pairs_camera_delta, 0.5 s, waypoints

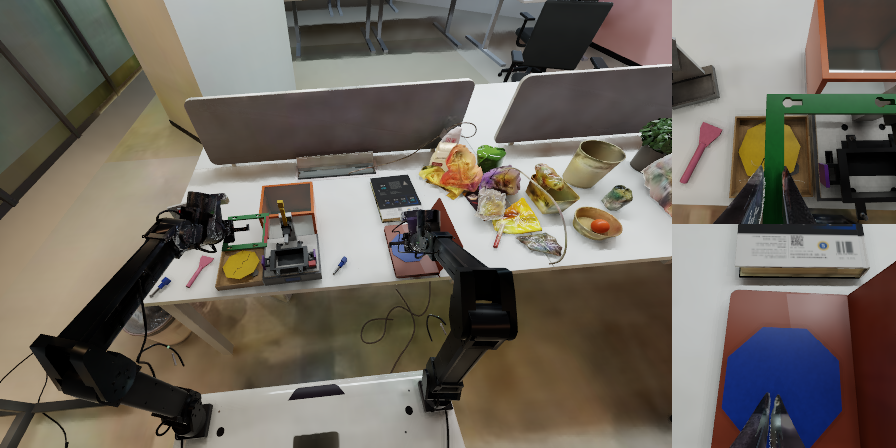R 250 59 918, -2 4 100, 100 -9 3, 0. L -316 22 779, -4 1 100, 99 -10 4, 14. Camera 831, -3 -64 -77

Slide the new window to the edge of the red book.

R: position x=-3 y=-16 z=+31 rotation rx=-8.5 ry=+0.4 rz=-0.2 grip=+22 | L: position x=+0 y=+0 z=+0 rotation rx=+0.0 ry=-0.1 rz=+0.0 grip=-14
